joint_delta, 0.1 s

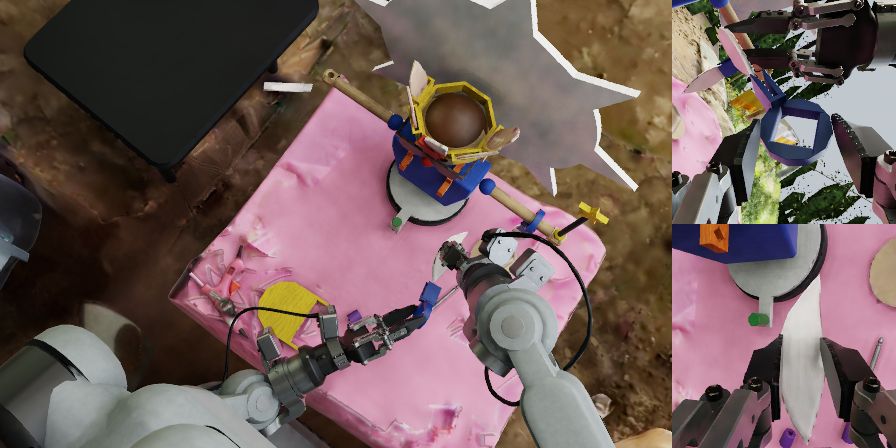R joints -13 51 -43 105 125 -22 54, 470 15 169, 30 40 -87, 9 -92 -39, 27. L joints 89 -74 3 -90 -72 -27 34, 350 -5 176, 89 -43 13, -30 -35 89, 46. Camera 158 -1 1275, 20 16 -97, 64 -77 0

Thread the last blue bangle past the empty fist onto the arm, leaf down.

R502500499499500503502473 L500500500500500500500454
